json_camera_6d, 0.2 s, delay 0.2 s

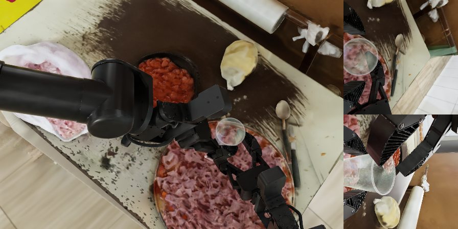R 141 61 866, -38 -72 58, 92 -36 15, 60. L 131 40 807, 69 11 71, 23 90 -37, 80. Camera 913, 0 -37 -93
{"right": {"position": [0.141, 0.061, 0.866], "rotation": [-0.103, -0.587, -0.803, 0.921, -0.361, 0.146], "gripper": 0.060}, "left": {"position": [0.131, 0.040, 0.807], "rotation": [0.683, -0.416, -0.600, 0.228, 0.902, -0.365], "gripper": 0.080}}

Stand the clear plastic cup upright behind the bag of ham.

{"right": {"position": [0.141, 0.061, 0.867], "rotation": [-0.103, -0.588, -0.802, 0.922, -0.360, 0.145], "gripper": 0.057}, "left": {"position": [0.144, 0.043, 0.823], "rotation": [0.686, -0.415, -0.597, 0.229, 0.903, -0.364], "gripper": 0.072}}
